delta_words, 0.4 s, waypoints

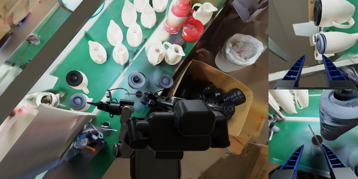R 88 1397 164, -71 65 27, 43 9 90, 65. L -297 1232 101, -96 19 18, 19 98 -4, 59. Camera 1509, 1 99 16, 100 -1 0

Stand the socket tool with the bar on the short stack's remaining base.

R right 12 down 4 away 14 tipaway 4 cw 2 tipright 4 open 1 L right 0 open 1
